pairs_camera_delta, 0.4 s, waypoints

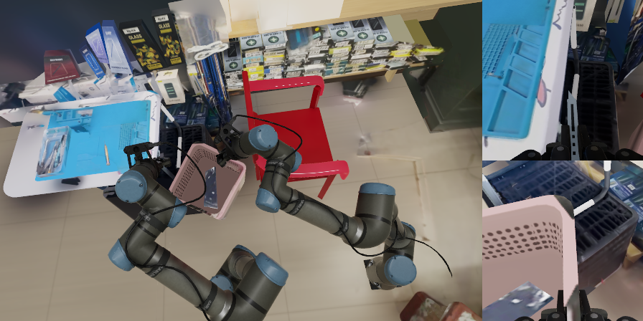R -80 -21 1062, -50 14 86, 51 -75 42, 12. L -305 0 988, -8 -24 97, 98 -21 3, 10. Camera 1516, -9 -43 -90

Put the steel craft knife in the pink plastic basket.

R: position x=+0 y=+0 z=+0 grip=-12 | L: position x=+121 y=+27 z=-9 rotation rx=-5.3 ry=+5.1 rz=+6.5 grip=-10
